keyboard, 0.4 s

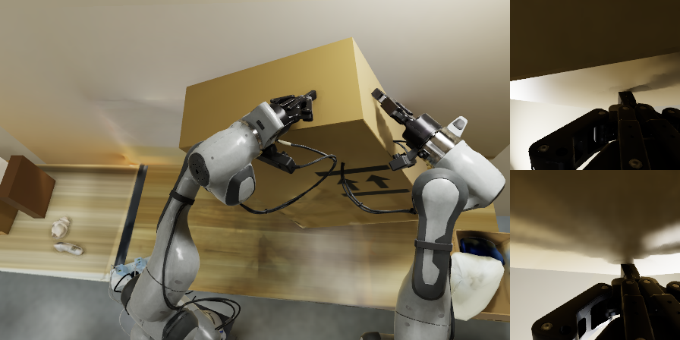R 261 738 572, -61 -2 79, -51 -75 -42, 0. L 95 707 549, 71 22 67, -69 41 59, 0. Camera 1626, -5 89 45, 100 6 0

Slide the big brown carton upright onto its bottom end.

R> d50 f9 s1 j3 L> d22 r10 s2 j2
